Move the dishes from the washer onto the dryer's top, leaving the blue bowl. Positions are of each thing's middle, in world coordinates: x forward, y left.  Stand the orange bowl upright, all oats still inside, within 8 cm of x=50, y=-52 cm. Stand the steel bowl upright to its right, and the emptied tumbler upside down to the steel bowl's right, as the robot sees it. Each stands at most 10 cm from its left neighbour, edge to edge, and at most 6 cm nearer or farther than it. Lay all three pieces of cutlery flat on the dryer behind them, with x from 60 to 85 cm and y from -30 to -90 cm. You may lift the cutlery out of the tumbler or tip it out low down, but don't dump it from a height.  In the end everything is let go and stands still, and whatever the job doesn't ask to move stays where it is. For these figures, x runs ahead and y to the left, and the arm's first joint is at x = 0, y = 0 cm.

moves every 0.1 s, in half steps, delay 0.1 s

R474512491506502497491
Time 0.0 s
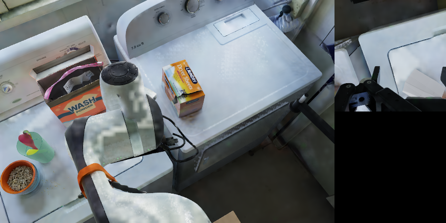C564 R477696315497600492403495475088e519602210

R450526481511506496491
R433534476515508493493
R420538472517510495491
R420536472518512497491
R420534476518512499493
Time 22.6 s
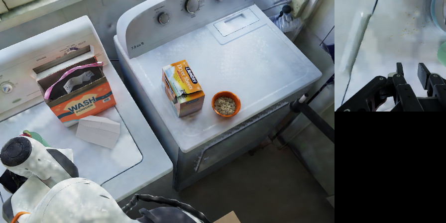C564 R409734304490599509421487559028e496607237

R403510479496478501500
R414510483496482501500
R426510487496486501500
R437510489496488501500
R450510495496492501500
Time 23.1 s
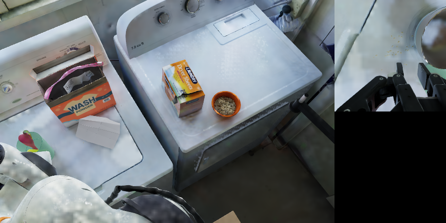C564 R396733300490599508414487550028e491609241

R457508496496492501500
R460508495496494501500
R460508495496494501500
R460508493496494501500
R460508493496494501500
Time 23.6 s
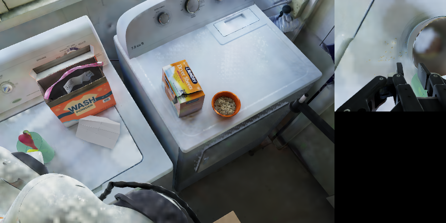C564 R391733299490599507412487547028e488610243

R462508495496494501500
R467510496496494501500
R473510497496496501500
R477510498496496501500
R480510500
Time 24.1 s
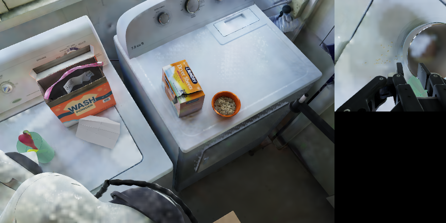C564 R388733298490599507411488545028e487611244

R482510499
R481510497
R484508499
R488506500
R494504501
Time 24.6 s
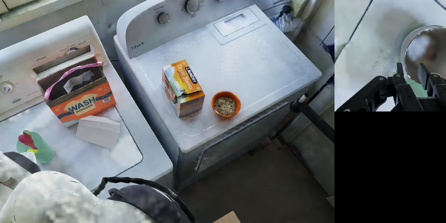C564 R386734297490599506411488544028e486612245

hold
hold
R504496501
R504496501
R504496499
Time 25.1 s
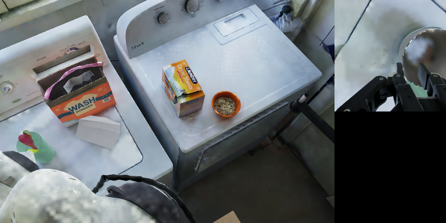C564 R385734298489599505411488544028e485613246

R504498499
R504498499
R504498499
R504498499
R504498497
R504498497
R504498497
R504498497
R504498497
R504498497
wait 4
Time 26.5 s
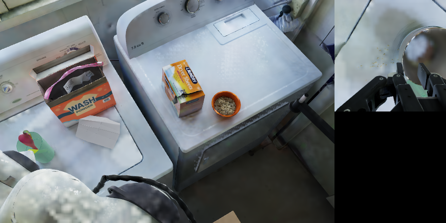C564 R386734298490599505411488543028e486613246

hold
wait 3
R500518500
R502536502
R502550502
R497560505
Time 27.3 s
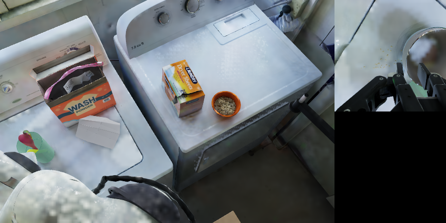C564 R387735297491599505411490544028e486613246

R490558510
R486552513
R484538513
R484528513
R484520511
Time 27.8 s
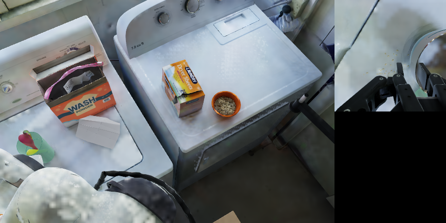C564 R389742296491600503411490544028e484614249

R484516511
R484514511505500503472
R484514511505500503472
R485514509504502501475
R489512506502502502485
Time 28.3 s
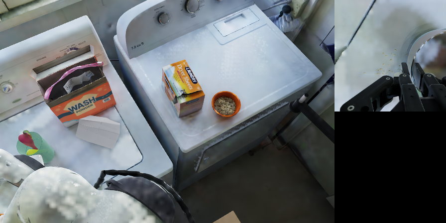C564 R388743297490599504411489543009e484615249

R491508504500502500495
R492502503
R494498503
R496496503
hold
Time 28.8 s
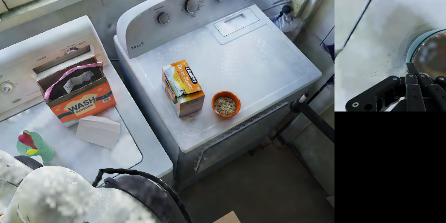C564 R386745297489599505411488544000e482616250

hold
hold
hold
R504488497
R504476497
R504450497
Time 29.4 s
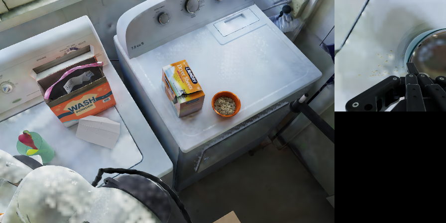C564 R386744298489599505411488544000e483616250

R505426493
R500400478500500500500
R495384460
R501410461
R508442468
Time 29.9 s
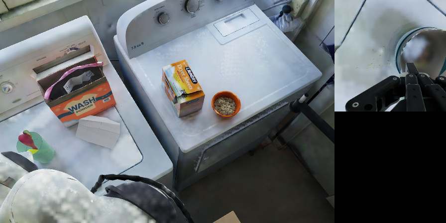C564 R383732297488599507411486544000e485613246

R514474479
R516492485
R516498485
R514498487
R513496492
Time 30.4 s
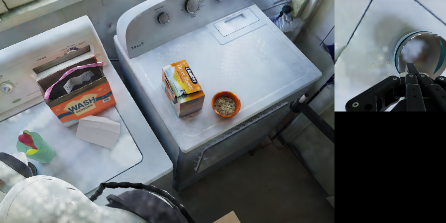C564 R383728295488599506412487545000e487611243

R509494494
R508494499
R504496499
hold
hold
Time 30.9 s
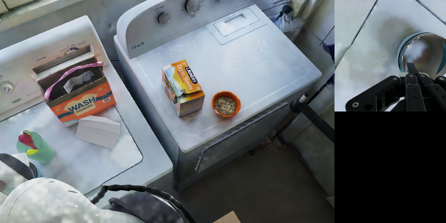C564 R385727294489599505411487544000e488610242

hold
hold
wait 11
R500512510500500502530
R502524520500500500530
R504552524500500500527
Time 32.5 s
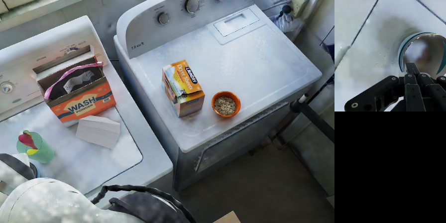C564 R385727294489599505411488544007e488610242

R503578526500498500517
R498576525502498500507
R496572521
R493564516
R492548514
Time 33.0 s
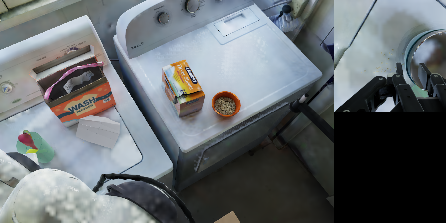C564 R387738296490599503411490544029e485614247

R490536510
R492522510507500503500
R491514508507502503500
R491508508507502503500
R493504507506502501500
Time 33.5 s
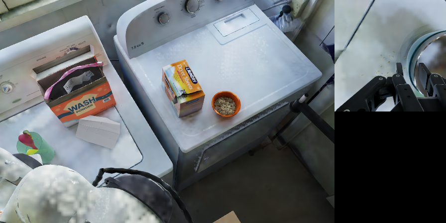C564 R386744297490599502411490544029e483616250

R493504507506502501470
R493504507506502501470
R493504507506502501474
R495504505504502501484
R496504503502500502494
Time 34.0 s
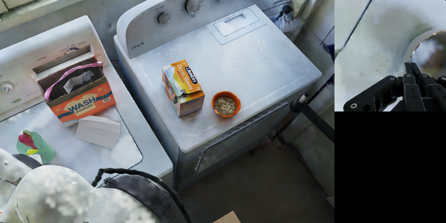C564 R386744297490599504411489544005e482616250

R498504502
hold
hold
hold
hold
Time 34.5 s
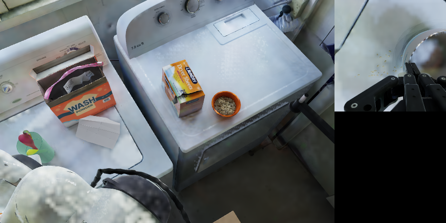C564 R385744298489599505411488544004e482616250

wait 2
R502492500
R502482500
R502454498
R499426496
R493396483500500502496
R488372468
R494394467
R501422471
R507454481
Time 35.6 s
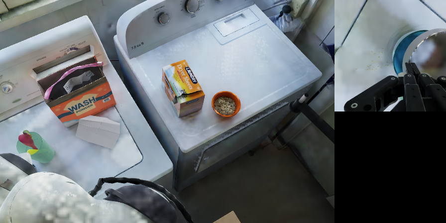C564 R382731297487599507411485544004e485612245

R509474484
R509482484
R508482486
R506480489
R503480493
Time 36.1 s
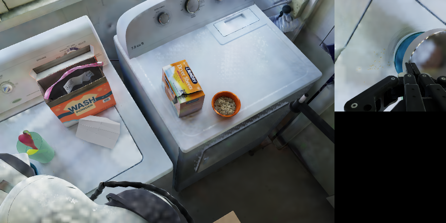C564 R383729295488599506411486544004e486611243

R502484498
R500492500
hold
R501504504
R501506504
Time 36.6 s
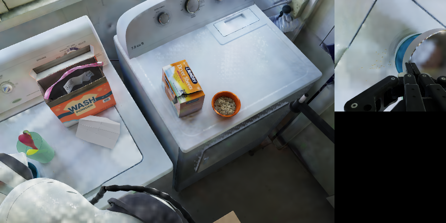C564 R384726294488599505411487544004e487610241

R498506502
R498506500
R496506499
R496506499
R498504500
R498504500
hold
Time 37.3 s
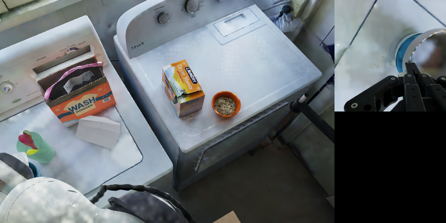C564 R384727294488599505411487544004e487610242

hold
R496498503
R496498503
R496498503
R496498503
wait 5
R526498485502504500496
R549494469502506500496
R569490457502508500496
R591484455502514502496
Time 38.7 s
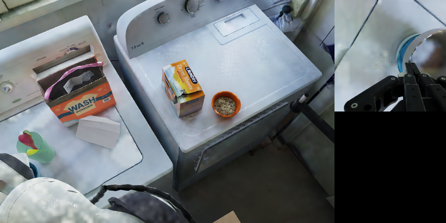C564 R385727293488599504411488544004e488610241

R608480458504516501496
R620478464504518501496
R626480479506520501496
R628482491506520501496
R628484501507522503496
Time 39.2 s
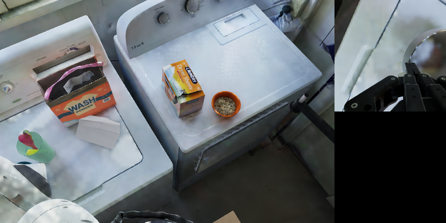C564 R400726288489599504416489553004e496605230

R624486512507522503496
R622486521507522503496
R618488525504522501496
R613488530504522501496
R610490535505524503496
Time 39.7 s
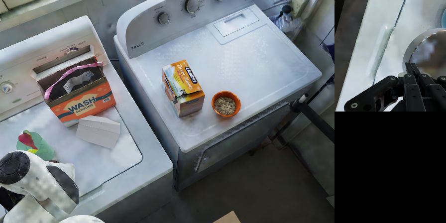C564 R419724292491599507424488564004e505602220

R608490535505524503496
R605490540505524503496
R603490542504522501496
R599492543502522502496
R597492543502522502496
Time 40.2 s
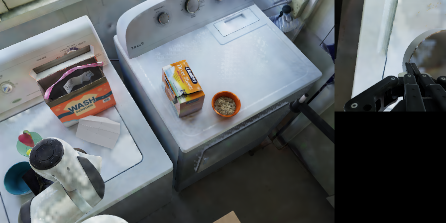C564 R436723301492599509435488575004e509602216

R597492543502522502496
R595490544502522502496
R597490543502522502496
R597488543502524500496
R597488541502522500496
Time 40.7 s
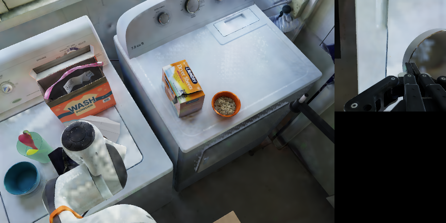C564 R451722311492599510447487584004e511602215

R599486539502522498496
R599484539502522498496
R599482539502522498496
R600478537501522496496
R600476537501522496496
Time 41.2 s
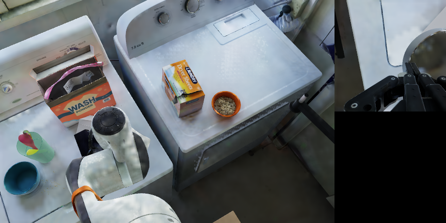C564 R467721321493599512461486591004e512602216

R598474535499522496496
R599474533499524496496
R599474531499524496496
R599474529497526496496
R597474529497526496496
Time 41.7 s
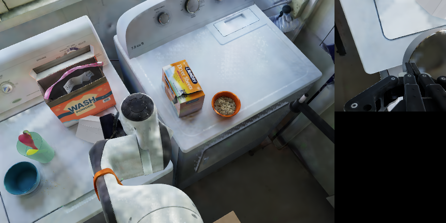C564 R484718330494599514474485595004e513602216

R597474529497526496496
R597476529497526496496
R597480531495528495496
R597484531495528495496
R596486533495528497496
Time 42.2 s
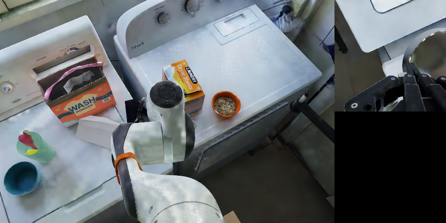C564 R501713336497599515489484598004e515602217

R594490536495528497496
R594492538495528497496
R595494540493528497496
R593498542493528497496
R593500544493528497496
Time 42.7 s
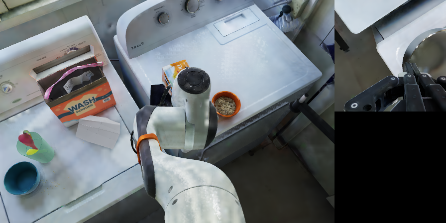C564 R517711344499599516504484599004e516602223

R592504546495528497496
R590508549493528495496
R591510551493528495496
R589512551493528497496
R587516553495528497496
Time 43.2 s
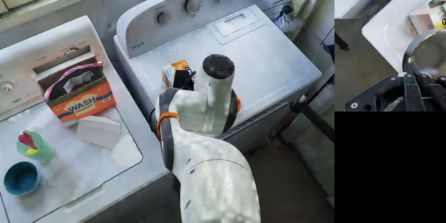C564 R533712353501599515520485597004e517603233

R587518555495528497496
R583520556493528497496
R582522558494528499496
R580524561494528499496
R578526561496528501496
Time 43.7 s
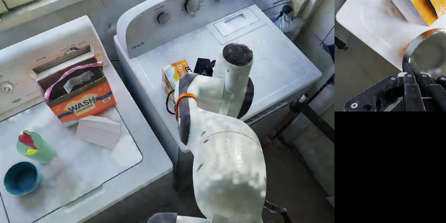C564 R548715363505599514534485593004e520607245

R576530561496528501496
R574532560496526503496
R574534560496526503496
R574536560496526503496
R574540560496528503496
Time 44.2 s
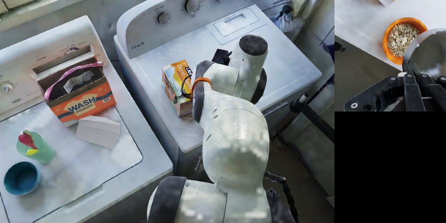C564 R563721374507599514547485587004e523613258

R572542558496526503496
R569550555496526501496
R568556549496524501496
R563560545496524501496
R545542533496518503496
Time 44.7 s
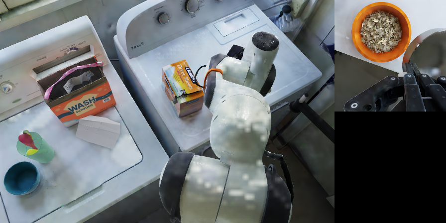C564 R576730382509599512558485580004e527623271

R535542526498514502496
R526538518498512502496
R521530513498510502496
R516530509498510500496
R512528508500508500496
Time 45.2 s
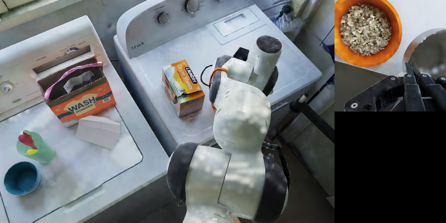C564 R581739386509599510563487577004e529630277

R510526508500508500496
R508518509502506500496
R510514508502506500496
R508512509504506499496
R508512509504506499496
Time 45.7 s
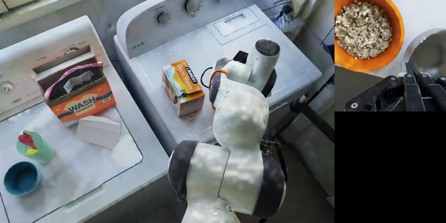C564 R582745386509599509564488576004e530633280

R508514509504504499496
R507516507
R507514505
R505514503
R505514503
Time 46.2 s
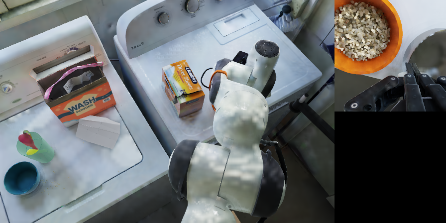C564 R582745386509599510564487576004e530634280

R504514501
R504514501
R504514501
R504514501
R504512499
R504512499
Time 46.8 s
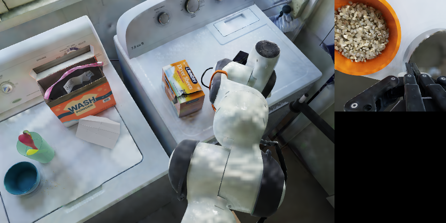C564 R583746387509599510564486575004e530634280

R504512499
R504512499500502500520
R504512499500502500520
R502512500500502500518
R502502502500502500509
R501488504
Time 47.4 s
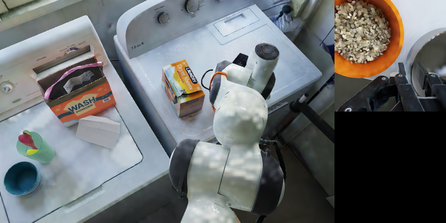C564 R583749386509599509565487575023e531635281

R501482504
R498484502
R497490496
R495494493
R494496491
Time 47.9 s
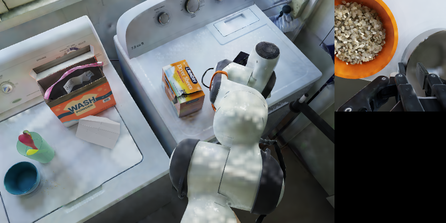C564 R584748388509599511565486575023e531635281

R494496491
R494472491
R494448491
R484436489500500500500
R473434487502498500500
R447446477506496501500
R426460463508492501500
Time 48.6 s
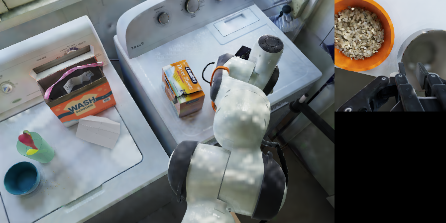C564 R582739388508599512565485574023e529631278

R413470455511492502500
R404474454513490504500
R402478453515490505500
R402480453518490507500
R402482451518490509500
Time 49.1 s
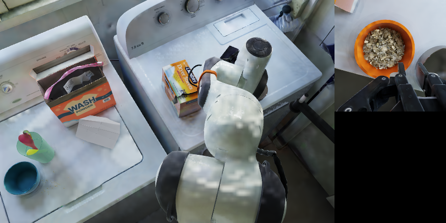C564 R567733384505598517562483576023e524622270

R402482451516488511500
R402482451516486511500
R402482453517484513507
R404484452515484516507
R406484454515484516505
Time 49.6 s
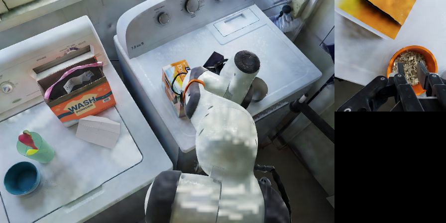C564 R549730377494597525561483578028e521614260

R408484454513484516507
R411484455511486516507
R413486457509486517505
R415488457509486517508
R415490455507486517508
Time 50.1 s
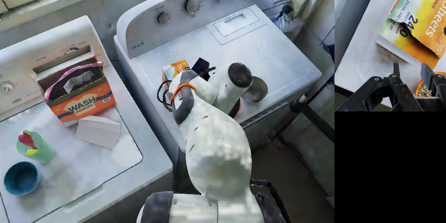C564 R530727371479593529557488581039e519610252

R415490455506484519505
R414490453506484519507
R412492453506484519507
R412492451506486519507
R410496451506486519508
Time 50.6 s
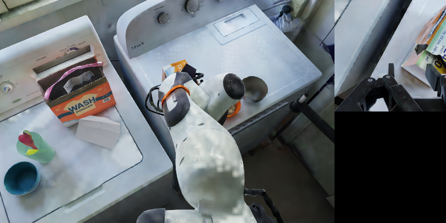C564 R513726365464589530553493585052e517607247

R410500451508486519507
R412502453509488519505
R412506453511488516507
R412508453511488516507
R414510453511490514505
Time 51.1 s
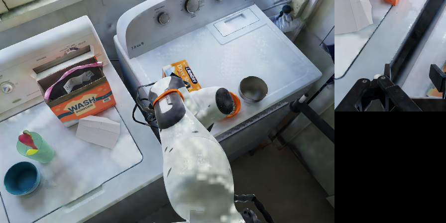C564 R495726359450581531549497587064e515606243

R416510452511490514507
R416512452511490514507
R418512454510490512505
R418514454508490513507
R419514456508490513507
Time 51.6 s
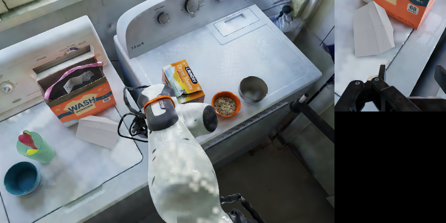C564 R477728352439573532545498589074e512606242

R419514456508490513507
R419516456508492513507
R419520456506492513507
R419522458506492513505
R420526460506492513500
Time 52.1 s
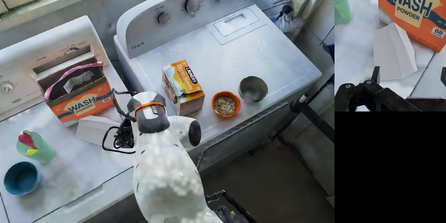C564 R459728346430563533541499591088e510606242

R420530462506492513500
R420532462504492513500
R420534462504494513500
R420536462504494513500
R420536462506494513500
